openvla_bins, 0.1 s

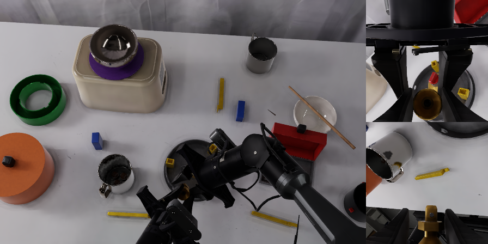R 3 139 839, -65 39 66, 64 74 19, 35. L 1 154 805, 41 -53 75, 63 75 18, 27. Camera 981, 0 -44 -90

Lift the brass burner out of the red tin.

132 126 124 130 129 127 91 120 127 127 124 125 123 0
